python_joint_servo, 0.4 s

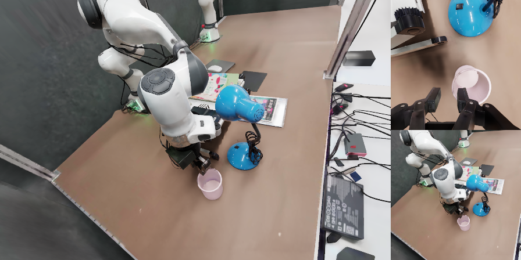R joints -15 35 -19 -90 15 123 -113, 601 -347 134, 0 2 -100, 97 -25 0, 30. Camera 826 -547 642, -46 51 -73, 86 47 -21
arm.servo_j([-0.259, 0.610, -0.330, -1.569, 0.257, 2.142, -1.980])
arm.gripper.move(0.030)

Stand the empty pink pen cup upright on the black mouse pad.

arm.servo_j([-0.254, 0.625, -0.333, -1.553, 0.252, 2.148, -1.965])
